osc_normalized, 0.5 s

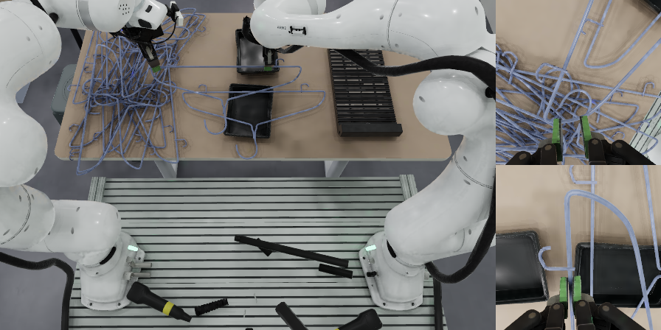R 514 -48 120, 0 -1 -100, -100 0 0, 4. L 485 279 158, -3 -7 -100, -89 -44 5, 20. Camera -192 7 945, 42 0 -91, 0 -100 0

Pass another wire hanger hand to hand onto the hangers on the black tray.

[-0.110, -0.281, -0.145, -0.020, 0.003, -0.002, 0.99, 0.115, 0.120, -0.090, 0.042, -0.004, 0.551, 0.51]
